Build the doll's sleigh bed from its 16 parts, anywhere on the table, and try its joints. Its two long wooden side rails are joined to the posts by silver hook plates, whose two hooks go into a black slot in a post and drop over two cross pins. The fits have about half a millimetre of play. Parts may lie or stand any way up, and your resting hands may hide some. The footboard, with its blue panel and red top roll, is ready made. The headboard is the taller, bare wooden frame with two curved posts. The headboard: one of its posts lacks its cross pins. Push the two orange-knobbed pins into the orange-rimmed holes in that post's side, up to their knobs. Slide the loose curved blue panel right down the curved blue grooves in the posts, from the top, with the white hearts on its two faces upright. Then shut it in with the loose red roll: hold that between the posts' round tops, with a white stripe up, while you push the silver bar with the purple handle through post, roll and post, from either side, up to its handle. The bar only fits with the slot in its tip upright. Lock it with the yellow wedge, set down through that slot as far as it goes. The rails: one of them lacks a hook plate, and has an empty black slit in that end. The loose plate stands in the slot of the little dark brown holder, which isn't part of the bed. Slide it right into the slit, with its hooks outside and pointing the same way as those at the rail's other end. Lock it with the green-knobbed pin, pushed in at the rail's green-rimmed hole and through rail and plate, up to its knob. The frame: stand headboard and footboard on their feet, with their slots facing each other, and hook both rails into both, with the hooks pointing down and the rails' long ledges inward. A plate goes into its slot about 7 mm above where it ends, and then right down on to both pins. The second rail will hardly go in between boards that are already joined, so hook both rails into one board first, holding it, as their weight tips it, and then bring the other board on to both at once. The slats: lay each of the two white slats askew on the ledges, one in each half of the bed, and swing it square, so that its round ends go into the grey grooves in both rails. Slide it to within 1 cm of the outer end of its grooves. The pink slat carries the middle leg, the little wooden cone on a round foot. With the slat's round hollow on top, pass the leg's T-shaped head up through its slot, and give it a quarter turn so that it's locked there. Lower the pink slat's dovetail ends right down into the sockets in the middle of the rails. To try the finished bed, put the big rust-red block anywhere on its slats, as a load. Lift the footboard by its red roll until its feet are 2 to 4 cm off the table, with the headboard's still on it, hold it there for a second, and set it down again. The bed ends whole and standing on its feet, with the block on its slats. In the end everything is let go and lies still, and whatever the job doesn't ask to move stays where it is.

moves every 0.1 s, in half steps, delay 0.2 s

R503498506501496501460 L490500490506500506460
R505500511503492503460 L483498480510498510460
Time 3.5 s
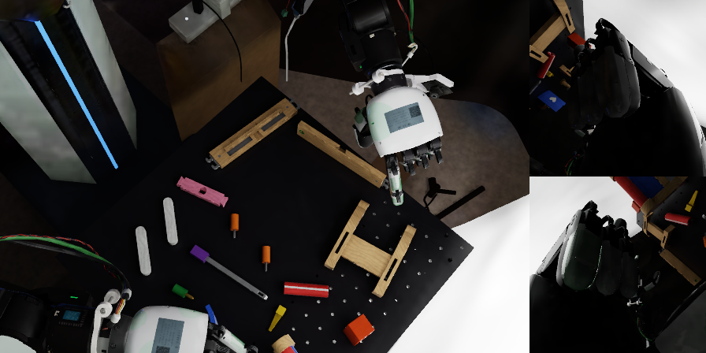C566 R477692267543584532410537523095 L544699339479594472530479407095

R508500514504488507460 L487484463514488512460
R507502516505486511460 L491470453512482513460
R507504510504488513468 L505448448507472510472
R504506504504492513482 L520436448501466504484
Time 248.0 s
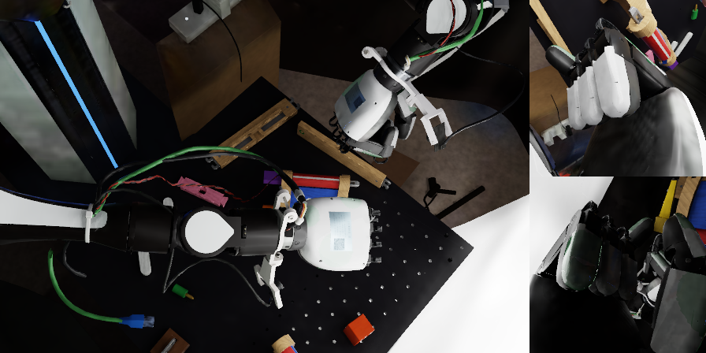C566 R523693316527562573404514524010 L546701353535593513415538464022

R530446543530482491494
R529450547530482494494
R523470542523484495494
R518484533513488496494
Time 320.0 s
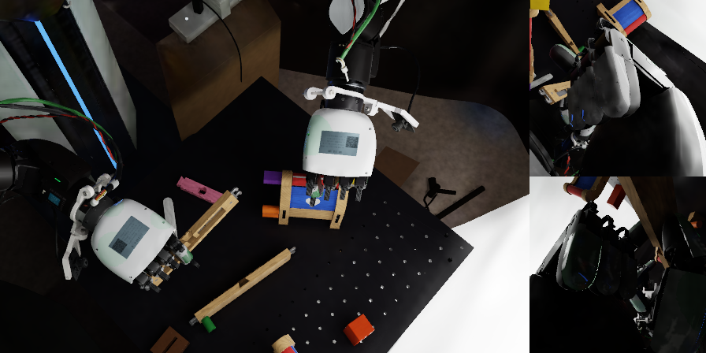C566 R464703306564571530437526573010 L517692333465594502491499400032

R504516504494496514494
R504514504495496513494
R504512504495496513494
R506506503497498506494
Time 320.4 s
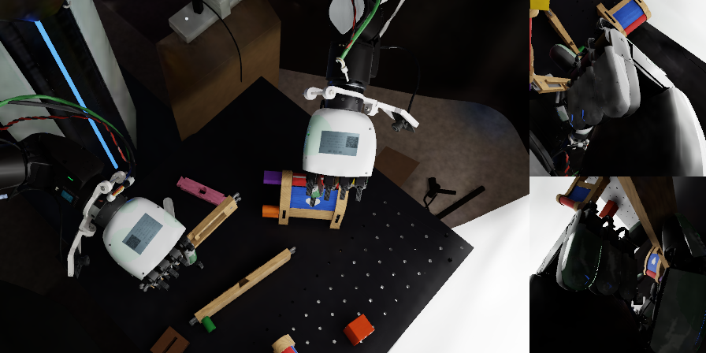C566 R464707307555579527433522571010 L517692333465594502491499400032

R507508504497498506494
R503512503496496510494
R503508503497496508494
R506502503
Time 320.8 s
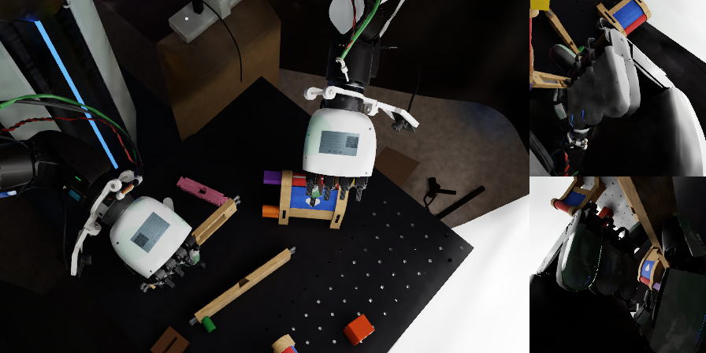C566 R463709307549584525431519570010 L517692333465594502491499400032

R506498503
R504498502
hold
hold
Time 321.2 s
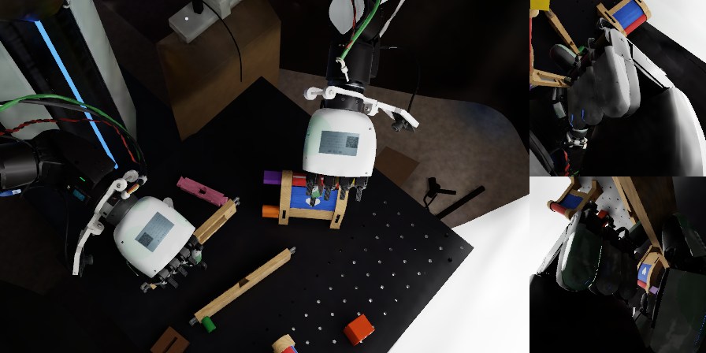C566 R464709307546585525430518569010 L517692333465594502491499400032

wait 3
L497510500
L494518500
L493520501
L496514501
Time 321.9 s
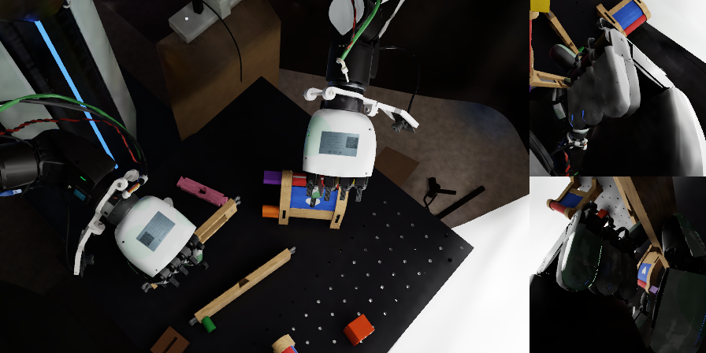C566 R464709307546585525430518569010 L517693333466594502491499400032

L497512500
L497514500
L496516501
L496518501
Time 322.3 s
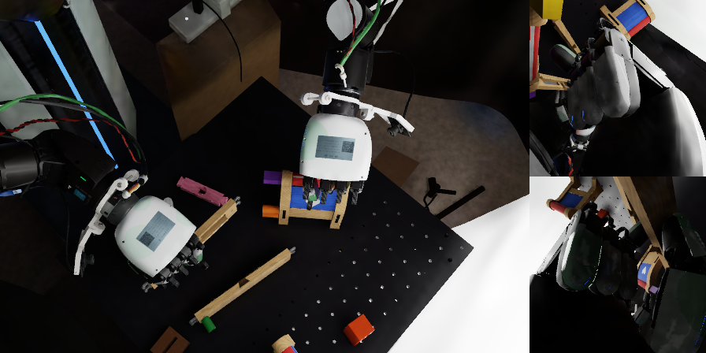C566 R464709307546585525430518569010 L516696333466594502491499400032

L497512500501500499470
L499506501501500499470
L500500500500500500482
L500500500500500500488
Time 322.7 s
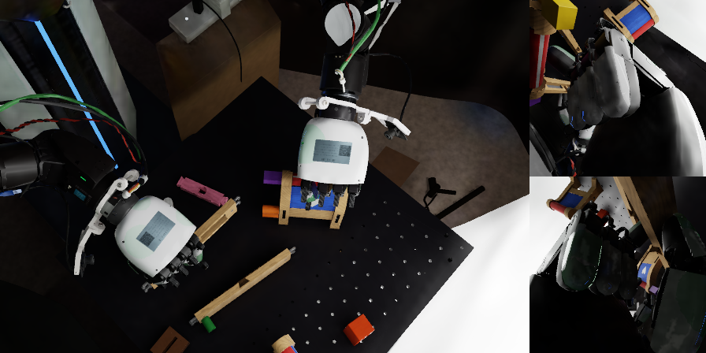C566 R464709307546585525430518569010 L515698333466594502491499400018

L500500500500500500488
L500500500500500500488
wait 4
L502494496
L502488490
L500484486499500501490
L498482483
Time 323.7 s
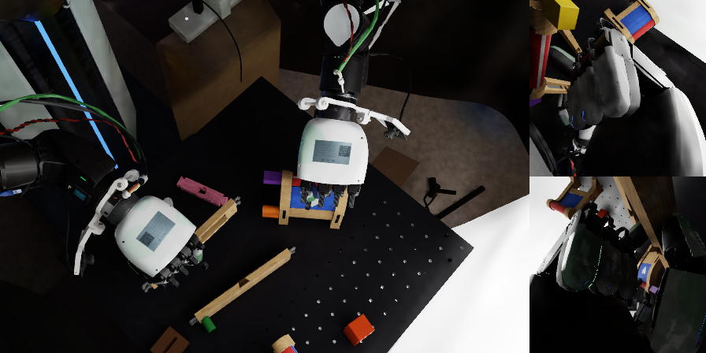C566 R464709307546585525430518569010 L515698333466594503492500400016

L498484486500502503490
L497484489500504503490
L494486494499514501490
L494490500497520503490
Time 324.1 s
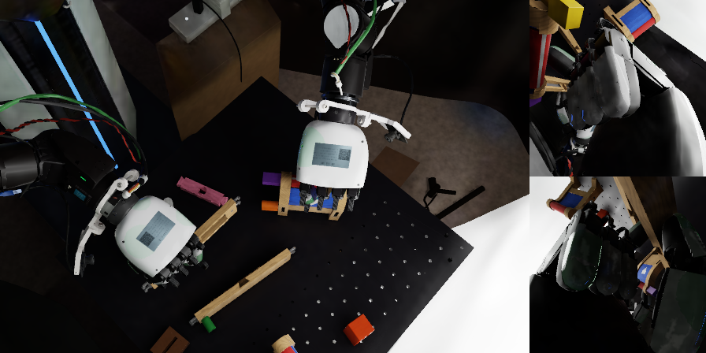C566 R464709307546585525430518569010 L515697332465594505490501401016

L491492508498528504490
L490494512500534503490
L490494512500536503490
L486492511498538504490
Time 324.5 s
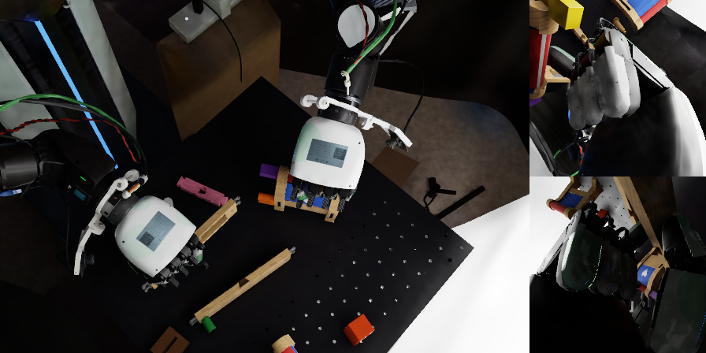C566 R464709307546585525430518569010 L514696333466593510474501403016

L486492511498538504490
L486492511501536504490
L490492504500522503490
L489492500499520501490
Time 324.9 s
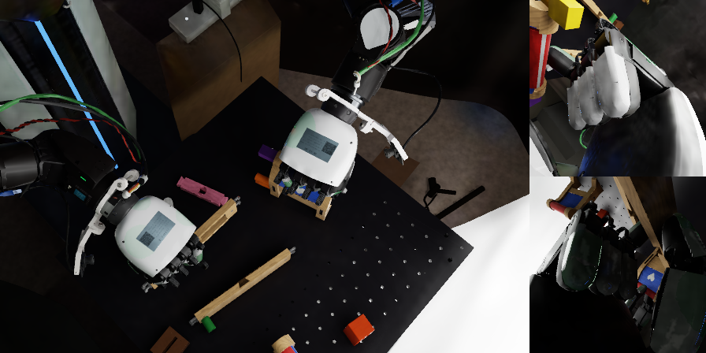C566 R464709307546585525430518569010 L512696337469593519450501413016

L489494503497522500490
L489496503497520500490
L490498501496518498490
L491502503496518498490
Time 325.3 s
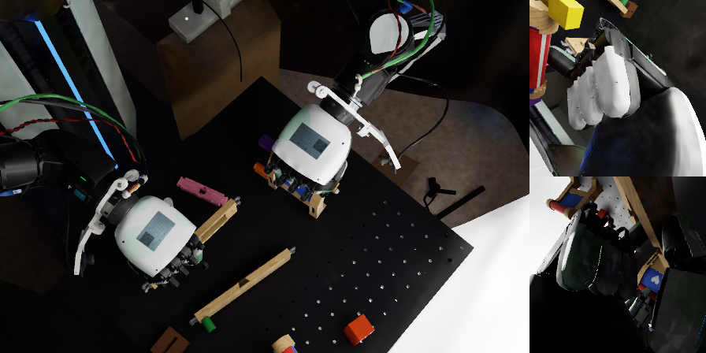C566 R464709307546585525430518569010 L510696339472593524438502422016

L491500503497510500490
L494498500
L497496497
L499496499
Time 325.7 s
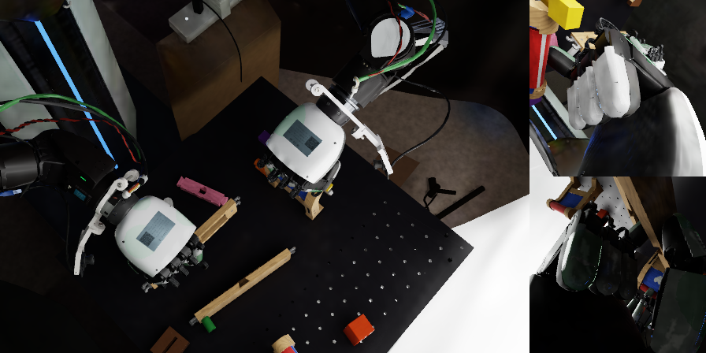C566 R464709307546585525430518569010 L509697339476594525431501428016

L499496499
L497496497
L497496497
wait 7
L503508500
L503514500
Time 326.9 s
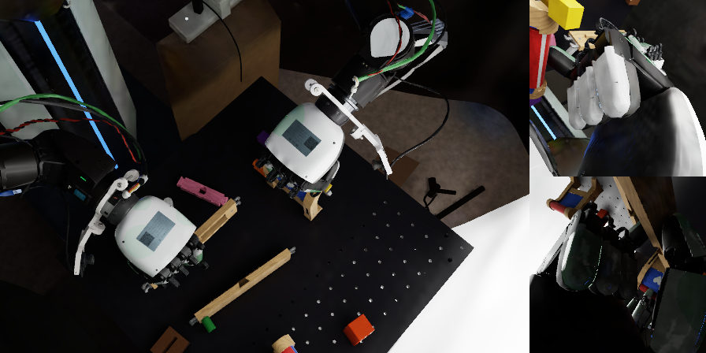C566 R464709307546585525430518569009 L509696339476594524431501428016

L507516510
L511514517
L510510516
L512508516
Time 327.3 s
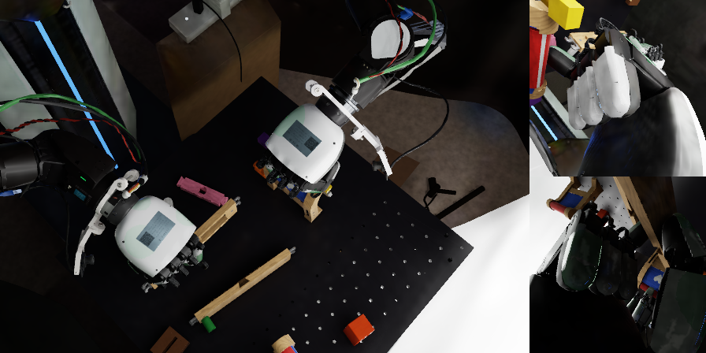C566 R464709307546585525430518569009 L509697339475594523431500428016

L512508516
L510506513
L510508513
L511510514
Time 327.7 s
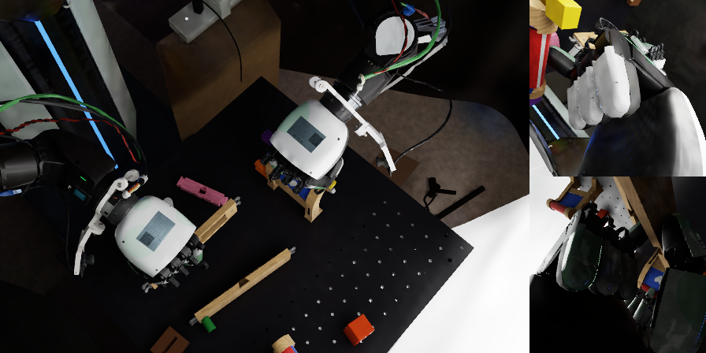C566 R464709307546585525430518569009 L510697341475594523431499428016

L510510513
L507510510
L503508506
L501506504
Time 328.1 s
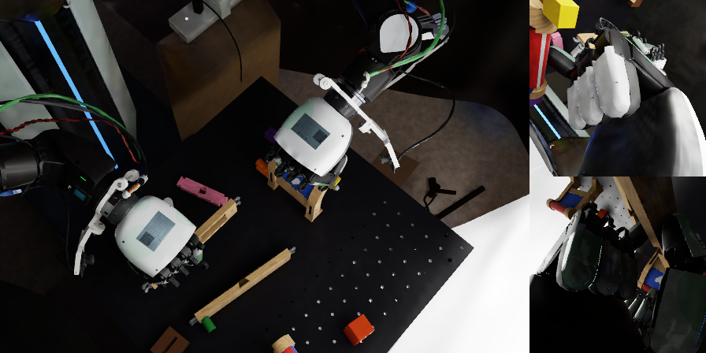C566 R464709307546585525430518569009 L512698342475594522431499427016

L501506504
L503506506
L501506504
L500504503
L500504503
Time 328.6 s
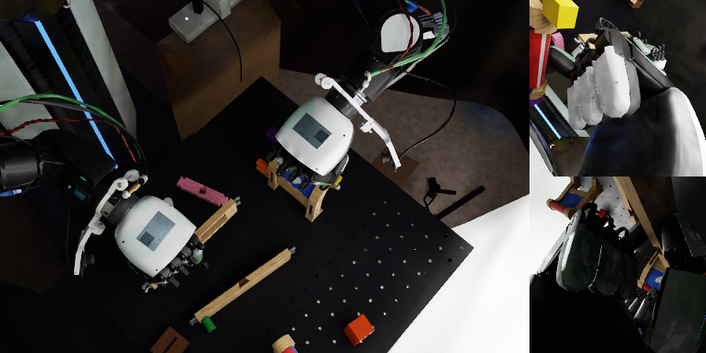C566 R464709307546585525430518569009 L512698342475594523431499427016

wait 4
R512508510 L499504501
R525514520503500503494 L497506500
R537520533506498503494 L497506500
R542516538506496500494 L497506500
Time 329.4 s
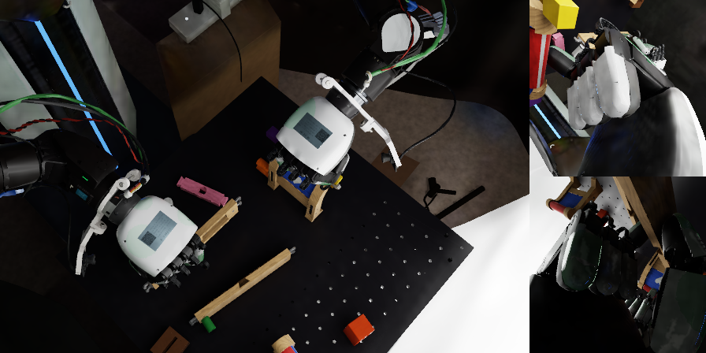C566 R465710308546586525430518569009 L512698342475594522432499427016

R535514533 L497506500
R526512527501498501494 L497506500
R522510523 L497506500
R521506522503500500494 L497506500
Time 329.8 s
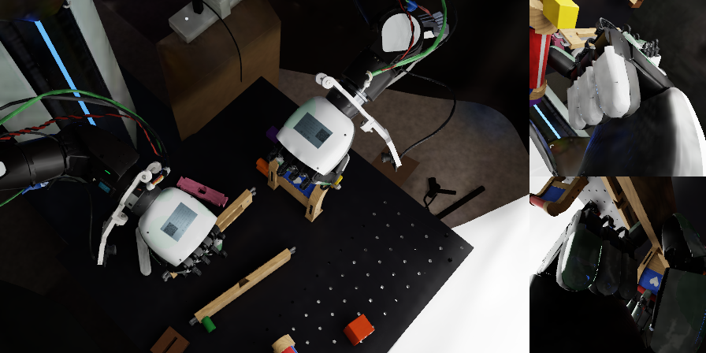C566 R471713313544585527429515568009 L512698342474594522432499427016

R517506517 L497506500
R514504514 L499506501
R512502513 L499506501
R512502513 L499506501
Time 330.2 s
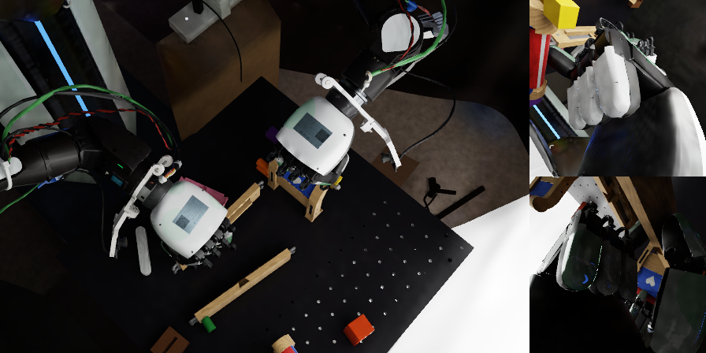C566 R474714316544585528428514568009 L512698342474594522432498427016

R512502513 L499506501
R508502509 L499506501
R504500504 L499506501
L499506501
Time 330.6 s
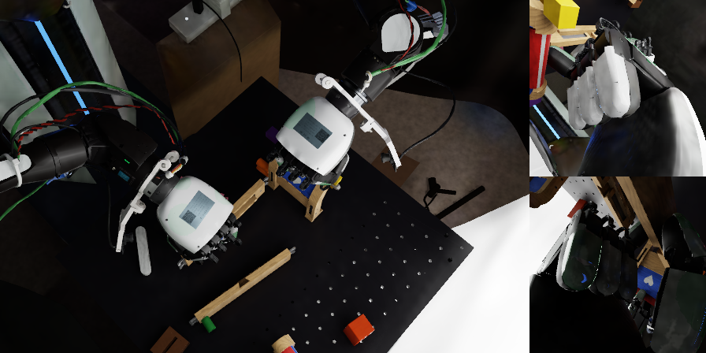C566 R476714318544585528428514568009 L512698342474594522432498427016

L499506501
L499506501
L499506501
L499506501
L499506501
L499506501
L499506501
L499506501
L499506501
L499506501
R503502506 L499506501
R505502509 L499506501
R507502513 L499506501
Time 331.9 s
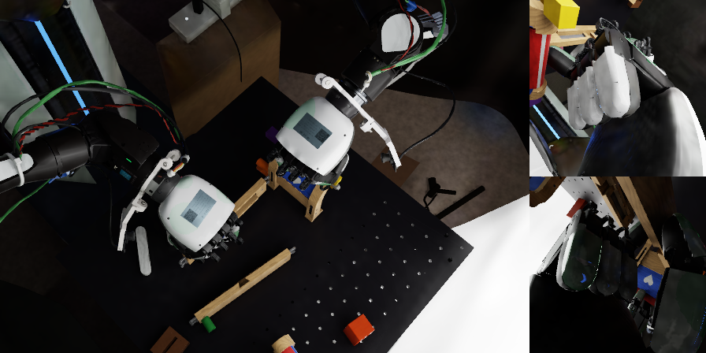C566 R476714318544585528429514569009 L512698342474594522432498427016

R508502512 L499506501
R508500512 L499506501
R510500510 L499506501
R508500509 L499506501
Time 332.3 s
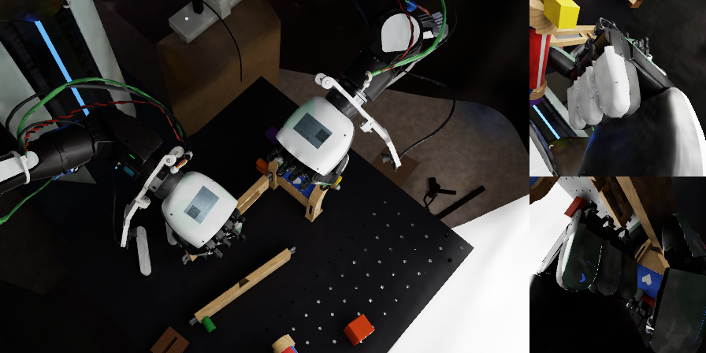C566 R477715320544585528429514569009 L512698342474594522432498427016

R504500504 L499506501
L499506501
L499506501
L499506501
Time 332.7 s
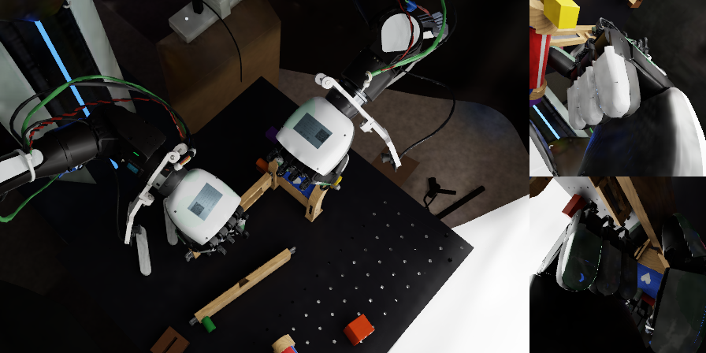C566 R479715321544585528429514569009 L512698342474594522432498427016

L499506501
L499506501
L499506501
L499506501
L499506501
L499506501
L499506501
L499506501
R503500503 L499506501
R506498506 L499506501
R507498507 L499506501
R508500509 L499506501
R504506507 L499506501
R500512503 L499506501
R500510503 L499506501
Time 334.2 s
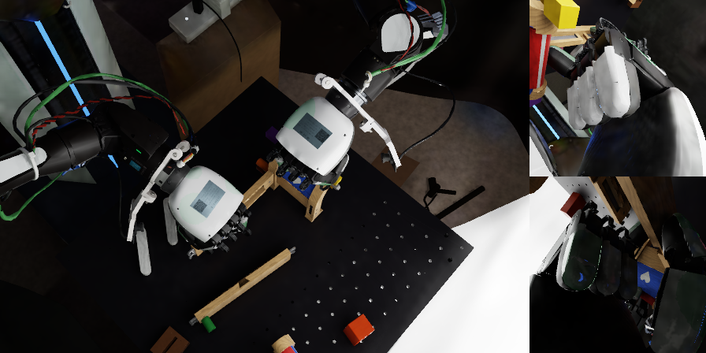C566 R479714322544585528429514569009 L512698342474594522432498427016

R500510500 L499506501
R499512501 L499506501
R500510503 L499506501
R499508501 L499506501
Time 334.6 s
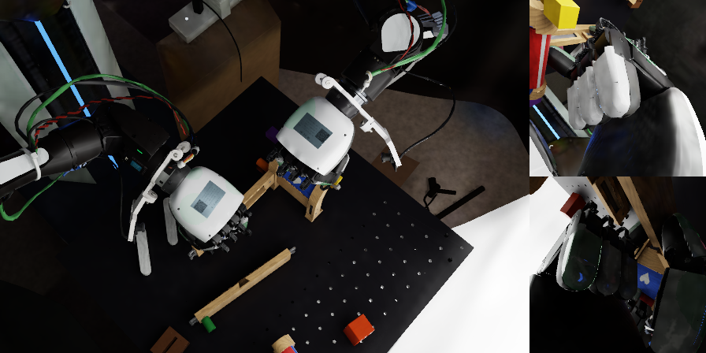C566 R480715322545585528429515569009 L512698342474594522432498427016

R500506503 L499506501
R500504503 L499506501
R500504503 L499506501
R500504503 L499506501
R500504503 L499506501
L499506501
L499506501
L499506501
L499506501
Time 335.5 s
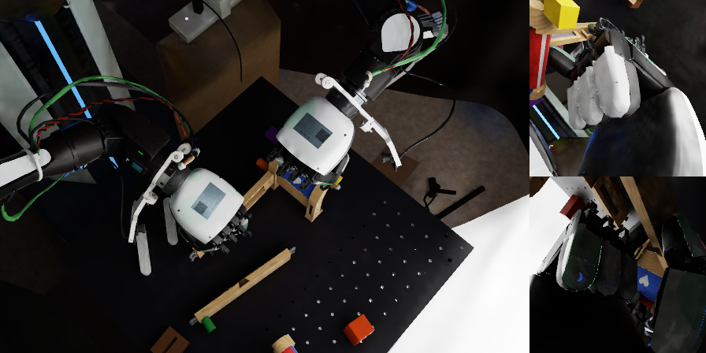C566 R480716321544585527429515569009 L512698342474594522432498427016

L499506501
L499506501
R500498500498500504494 L499506501
R501498499497502506494 L499506501
R503498500496502507494 L499506501
R503498500494502506494 L499506501
L499506501
L499506501
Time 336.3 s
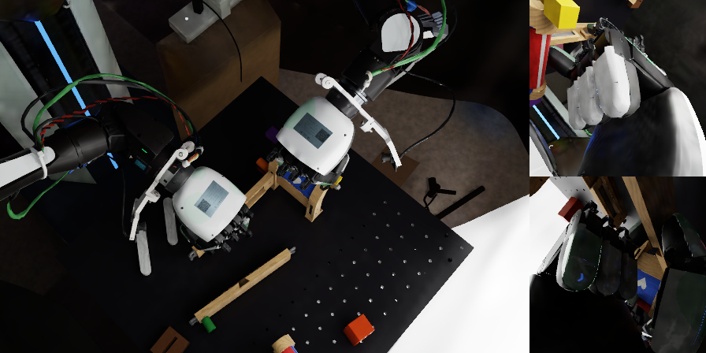C566 R480717322541588525428514569009 L512698342474594522432498427016

L499506501
L499506501
L499506501
L499506501
L499506501
L499506501
L499506501
L499506501
L499506501
L499506501
L499506501
R501498499500500500522 L499506501
R500498500500500500522 L499506501
R500500500500500500516 L499506501
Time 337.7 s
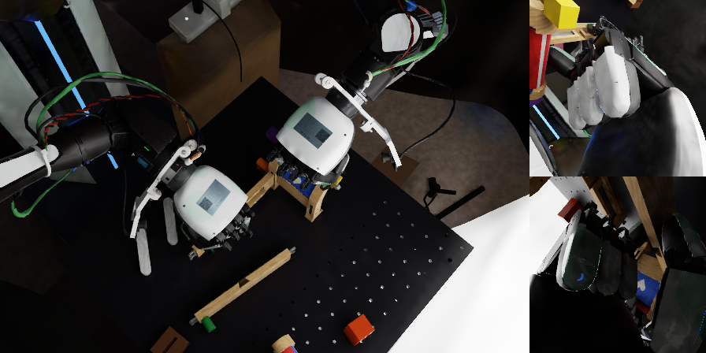C566 R479717322540589524429513569009 L512698342474594522432498427016

R497502500500500500511 L499506501
R496502498500500500508 L499506501
R499502499500500500506 L499506501
R499502499500500500505 L499506501
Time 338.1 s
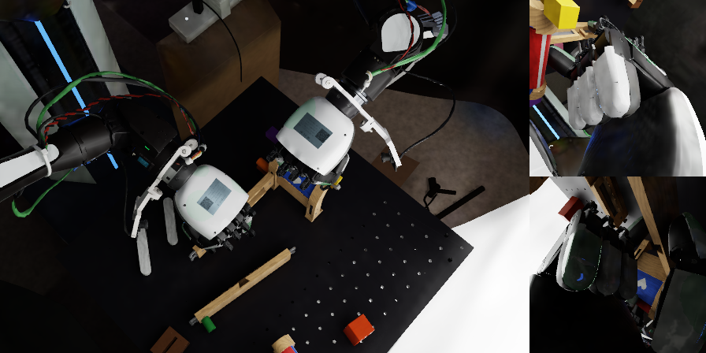C566 R480716322540588524429514569020 L512698342474594522432498427016

R499502499500500500505 L499506501
R499500499500500500505 L499506501
R500500500500500500505 L499506501
R500500500500500500505 L499506501
R500500500500500500505 L499506501
R500500500500500500505 L499506501
R500500500500500500505 L499506501
R500500500500500500505 L499506501
R500500500500500500505 L499506501
L499506501
L499506501
L499506501
L499506501
L499506501
L499506501
R500486503 L499506501
R500472503 L499506501
R502464496 L499506501
R502464484 L499506501
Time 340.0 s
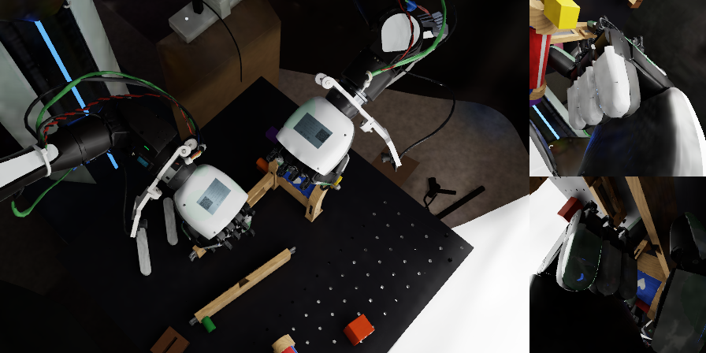C566 R480716322540588525428513569021 L512698342474594522432498427016

R502470465494506503500 L499506501
R504472449491508505500 L499506501
R509478437490512507500 L499506501
R510484424488516508500 L499506501
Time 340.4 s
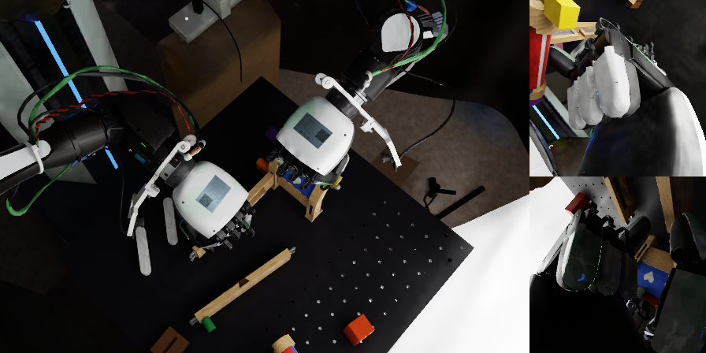C566 R480710320538590523429513569021 L512698342474594522432498427016

R512496420490518512500 L499506501
R512502422491518514500 L499506501
R510502449494512508500 L499506501
R511508462496508507500 L499506501
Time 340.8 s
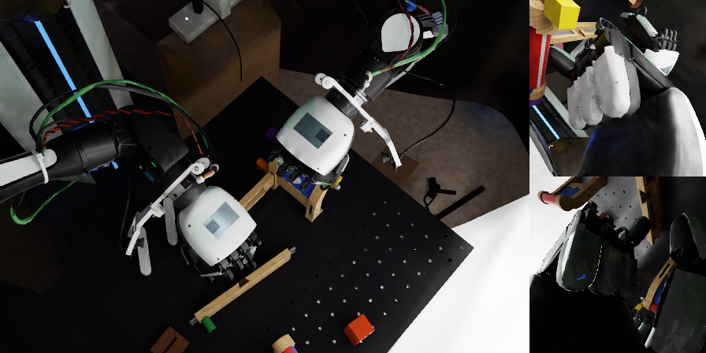C566 R480709306532594513435512575021 L512698342474594522432498427016

R508514465497508511500 L499506501
R508514465497510511500 L499506501
R506514472496508507500 L499506501
R506516483497504506500 L499506501
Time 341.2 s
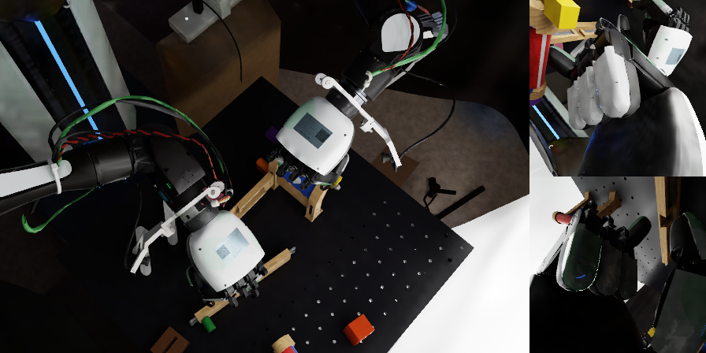C566 R481711297526596508439510578021 L512698342474594522432498427016

R503518489500504506500 L499506501
R502518490500504506500 L499506501
R502512493 L499506501
R501512499 L499506501
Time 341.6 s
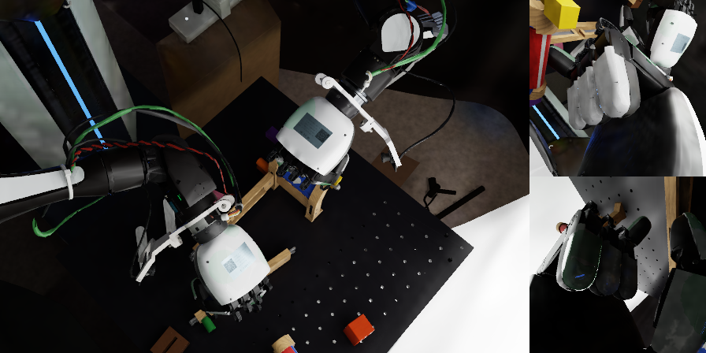C566 R482713294523597506441509581021 L512698342474594522432498427016

R503514500 L499506501
R503516500 L499506501
R503514500 L499506501
R501508501 L499506501
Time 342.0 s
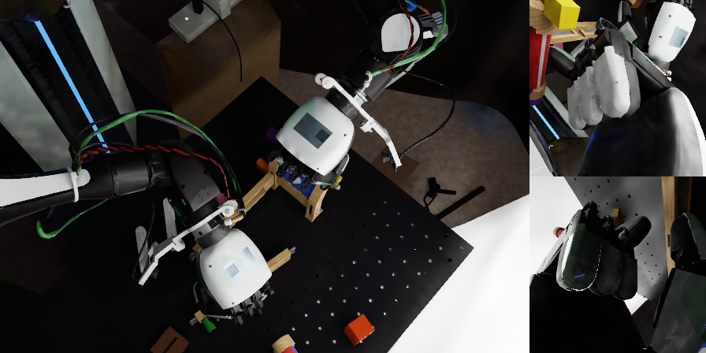C566 R482715293522597506442509581021 L512698342474594522432498427016

R501504501 L499506501
L499506501
L499506501
L499506501
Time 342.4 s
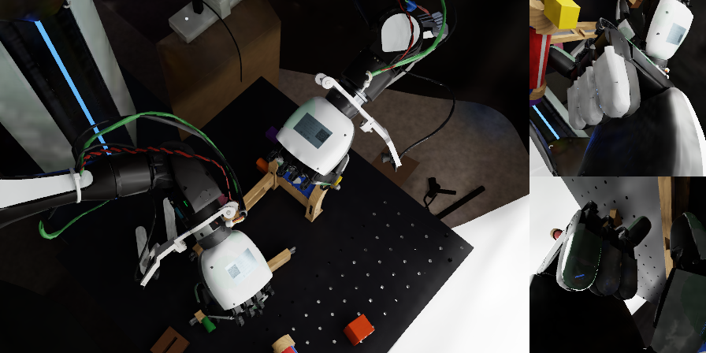C566 R483717293522597506442509581021 L512698342474594522432498427016

L499506501
L499506501
L499506501
L499506501
L499506501
L499506501
L499506501
L499506501
R501508501 L499506501
R500516503 L499506501
R501520504 L499506501
R501514504 L499506501
R501512504 L499506501
R501512501 L499506501
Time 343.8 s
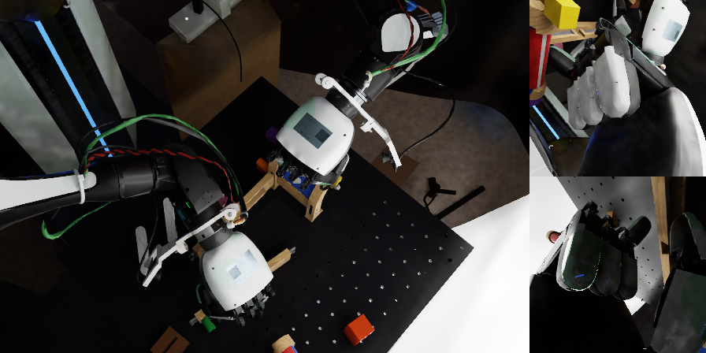C566 R483719293522597505442509581021 L512698342474594522432498427016

R500516503 L499506501
R500514503 L499506501
R501508501500500500476 L499506501
R501502501500500500476 L499506501
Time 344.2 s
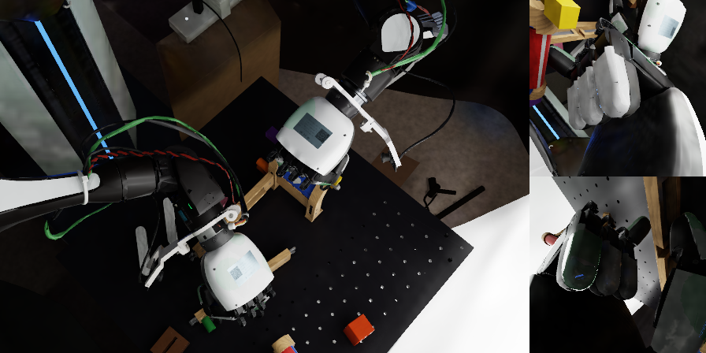C566 R483721294522597505442509581021 L512698342474594522432498427016

R500500500500502500486 L499506501
R500500500500502500490 L499506501
R500500500500500500490 L499506501
R500500500500500500490 L499506501
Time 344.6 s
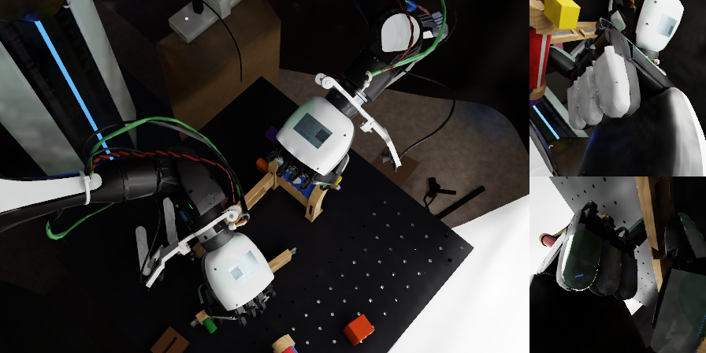C566 R483722294522597505442509581014 L512698342474594522432498427016

L499506501
L499506501
L499506501
L499506501
L499506501
L499506501
L499506501
L499506501
L499506501
L499506501
L499506501
L499506501
L499506501
R503484503 L499506501
R504470504 L499506501
R512466513497490497490 L499506501
R521468516496482496490 L499506501
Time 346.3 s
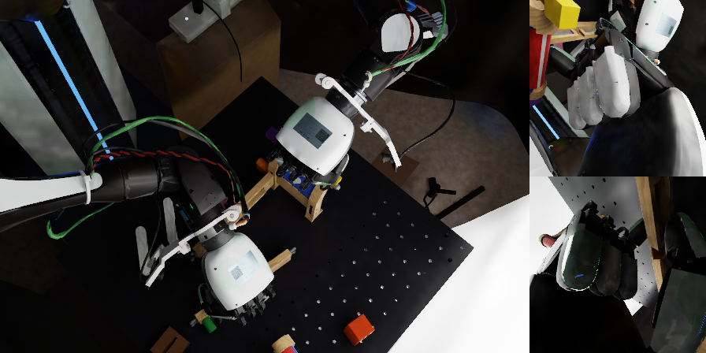C566 R483722295521598506442508581014 L512698342474594522432498427016

R522476520496478496490 L499506501
R522480523497476497490 L499506501
R515486516497484497490 L499506501
R512492513500490497490 L500506503
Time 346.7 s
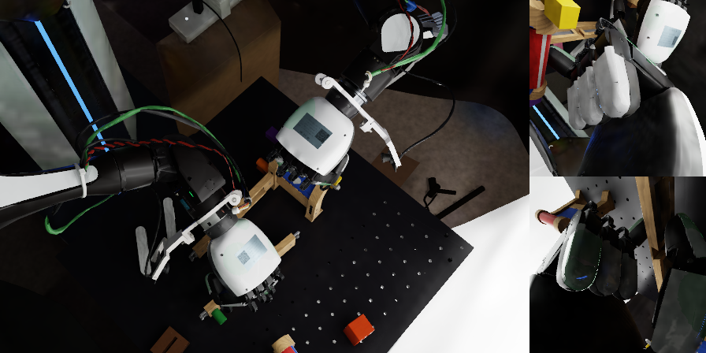C566 R487717298522597506434511574014 L512698342474594522432498427016

R511494512500494500490 L500506503
R512494513501494501490 L499506501
R512494510 L499506501
R512496510 L499506501
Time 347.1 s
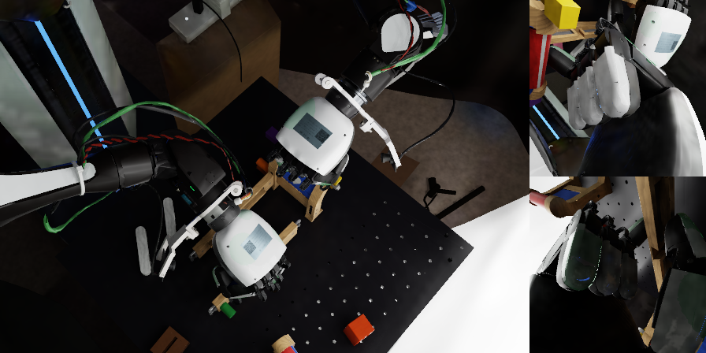C566 R489716300522597507429511570014 L512698342474594522432498427016

R512498510501500501490 L500506503
R514498512 L500506503
R514496512 L500506503
R510494507 L500506503
